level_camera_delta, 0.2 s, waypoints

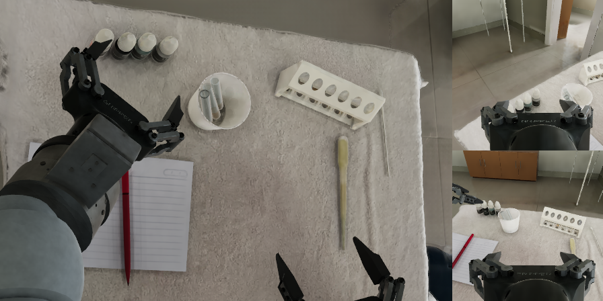R 362 591 -8, -15 56 81, 98 1 18, 102. L 157 595 176, 46 57 68, 82 2 -57, 90. Camera 700, 39 91 15, 92 -39 0

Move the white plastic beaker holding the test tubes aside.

L534504490498505502499
